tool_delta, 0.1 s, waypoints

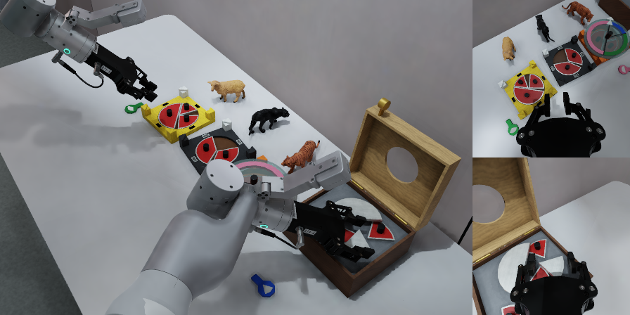R 197 638 467, 91 42 1, 1 0 -100, 55. L -173 575 772, 70 71 7, 10 0 -99, 22. Camera 717, 0 70 71, 100 0 0

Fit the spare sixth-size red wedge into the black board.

R494499503500500500502 L500500500500500500500
